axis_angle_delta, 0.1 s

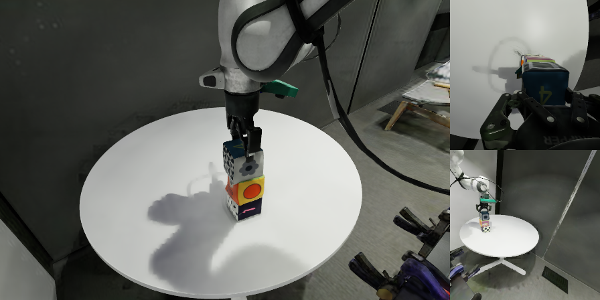R 576 230 212, -1 1 -100, -97 24 1, 71. Camera 197 529 549, 69 -45 -56, -57 -82 -5

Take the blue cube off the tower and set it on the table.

position: 1.7 -1.8 1.6; rotation: -0.23 -0.26 0.94 1.5; gripper: 3.1
